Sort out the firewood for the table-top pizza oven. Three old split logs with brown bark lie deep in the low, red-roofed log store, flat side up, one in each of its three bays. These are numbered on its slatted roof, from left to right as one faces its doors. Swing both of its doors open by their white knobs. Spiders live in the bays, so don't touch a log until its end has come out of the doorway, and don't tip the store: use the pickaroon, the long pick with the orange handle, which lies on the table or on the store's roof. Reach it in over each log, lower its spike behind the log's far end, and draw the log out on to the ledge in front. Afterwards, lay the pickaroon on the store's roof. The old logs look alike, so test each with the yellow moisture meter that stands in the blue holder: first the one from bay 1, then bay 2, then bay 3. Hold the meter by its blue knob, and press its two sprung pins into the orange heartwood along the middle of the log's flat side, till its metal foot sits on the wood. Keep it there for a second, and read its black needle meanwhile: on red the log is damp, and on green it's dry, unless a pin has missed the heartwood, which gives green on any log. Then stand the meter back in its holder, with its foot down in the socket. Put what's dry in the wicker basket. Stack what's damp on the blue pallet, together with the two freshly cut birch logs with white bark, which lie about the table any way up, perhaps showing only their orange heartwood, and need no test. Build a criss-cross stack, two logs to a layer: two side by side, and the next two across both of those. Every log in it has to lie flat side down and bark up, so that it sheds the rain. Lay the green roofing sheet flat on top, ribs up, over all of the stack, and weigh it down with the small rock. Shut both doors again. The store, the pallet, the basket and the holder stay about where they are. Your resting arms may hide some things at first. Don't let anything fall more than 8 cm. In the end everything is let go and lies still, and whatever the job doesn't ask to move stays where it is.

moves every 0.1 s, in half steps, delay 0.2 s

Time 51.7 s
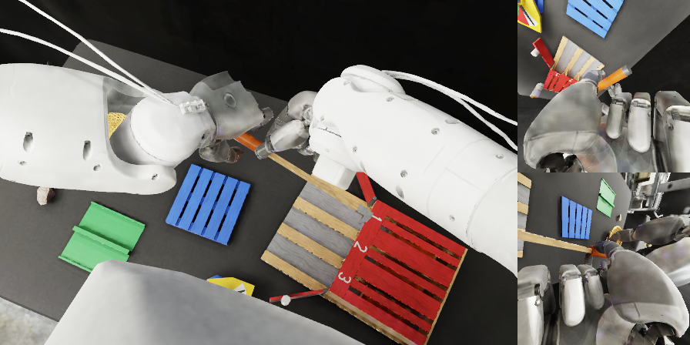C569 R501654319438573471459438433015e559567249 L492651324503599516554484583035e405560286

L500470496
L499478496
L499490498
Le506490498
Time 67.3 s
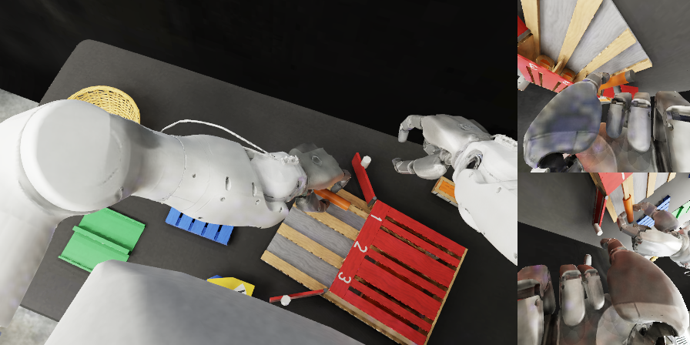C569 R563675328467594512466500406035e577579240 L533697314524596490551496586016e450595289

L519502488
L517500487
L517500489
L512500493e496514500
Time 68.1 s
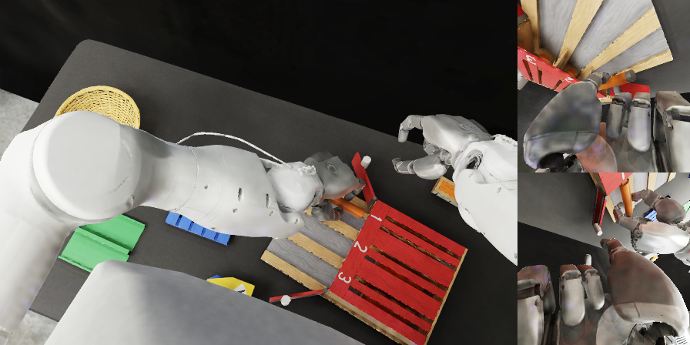C569 R563675328467594512466500406035e577579240 L539698311524596490551496586016e452599288

L499520498
L498512501
L496506501e485518499
L491502505e478516504
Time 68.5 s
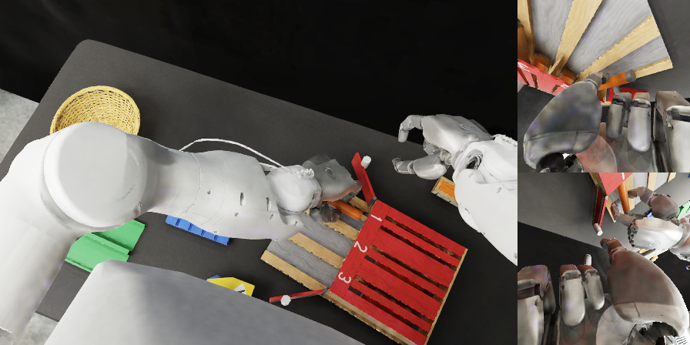C569 R563675328467594512466500406035e577579240 L538702311524596490551496586016e452602287

L483504511
L483500511
L485500510
L485500512
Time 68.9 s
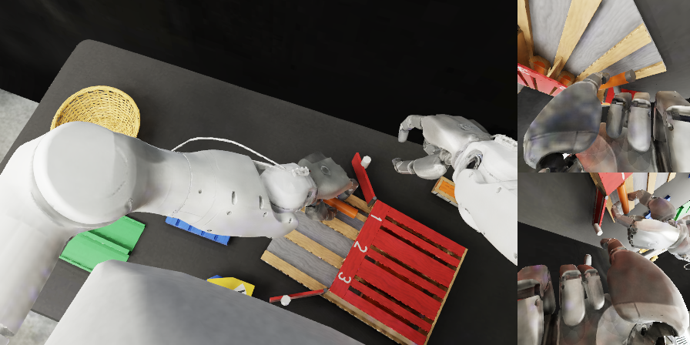C569 R563675328467594512466500406035e577579240 L536702312524596490551496586016e449603288

L485500510
L479500512
L476500516
L476498516e474504506
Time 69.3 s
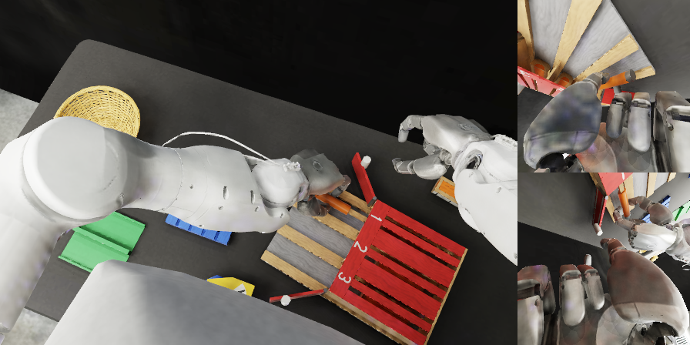C569 R563675328467594512466500406035e577579240 L532702314524596490551496586016e446603289

L483498511e478504504
L479502512
L478500515
L476500516
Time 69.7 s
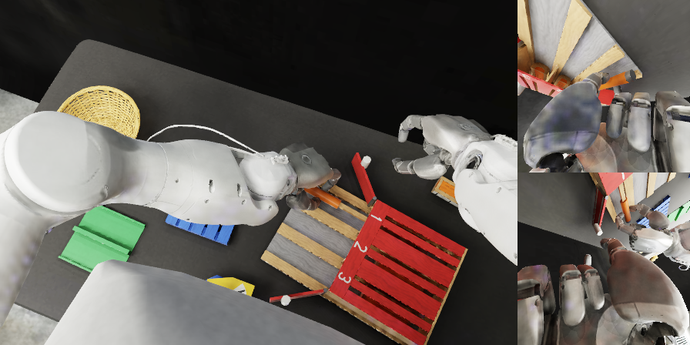C569 R563675328467594512466500406035e577579240 L528702317524596490551496586016e442603289

L481500512
L482500513
L478500515
L476500516
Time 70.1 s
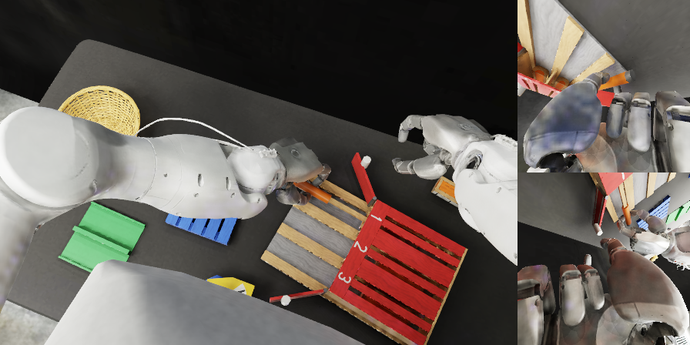C569 R563675328467594512466500406035e577579240 L524702320524596490551496586016e439602290

L481498512
L483498511
L482500513
L478500515
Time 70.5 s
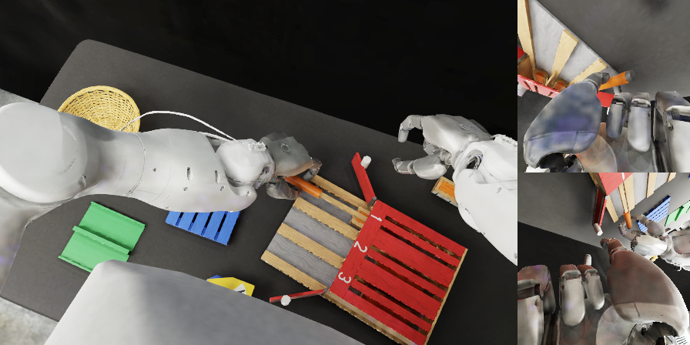C569 R563675328467594512466500406035e577579240 L519702323524596490551496586016e436601291

L478500515
L480500514
L479500512
L479498512
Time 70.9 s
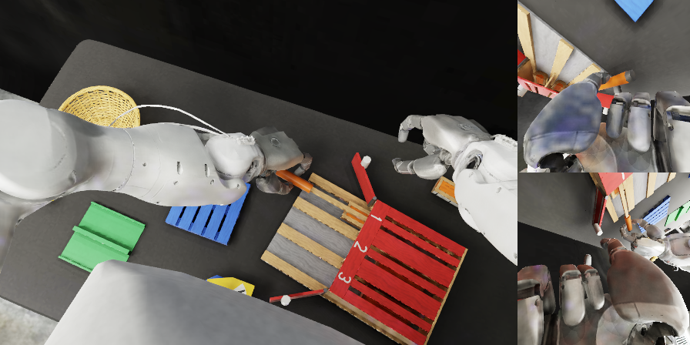C569 R563675328467594512466500406035e577579240 L515702325524596490551496586016e434601291

L480498514
L480500514
L480500514
L480500514
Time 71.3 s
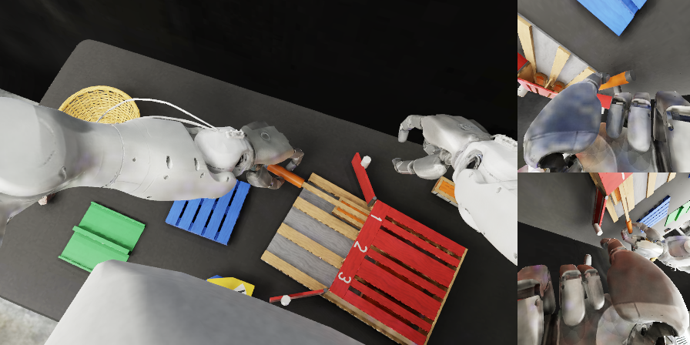C569 R563675328467594512466500406035e577579240 L510702328524596490551496586016e431600292

L479500512
L479500512
L478500515
L478498515
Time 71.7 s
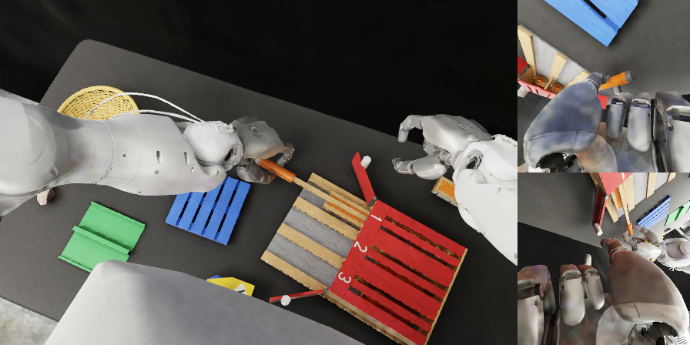C569 R563675328467594512466500406035e577579240 L506702331524596490551496586016e429600292

L480500514
L480500514
L479500512
L479500512
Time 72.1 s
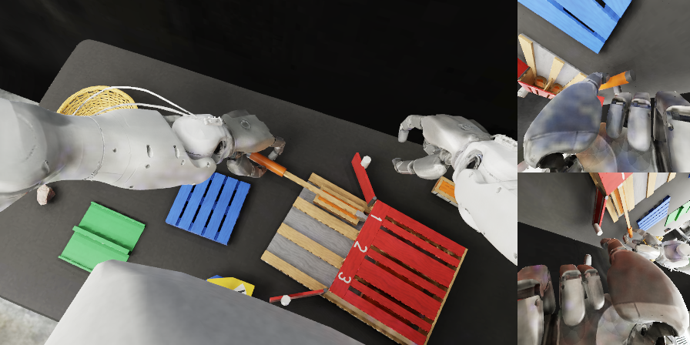C569 R563675328467594512466500406035e577579240 L501702334524596490551496586016e426600292

L481500512
L490486506
L500474500
L489464483498500501490
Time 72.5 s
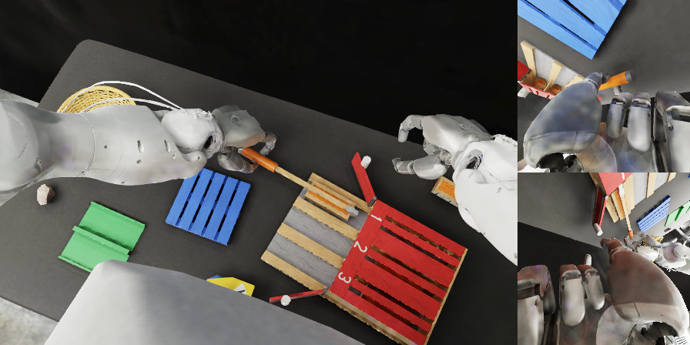C569 R563675328467594512466500406035e577579240 L498701335524596489552496586016e423598292

L477458462495500504490
L468456455495500504490
L466456451495500504490
L471468464495498504490
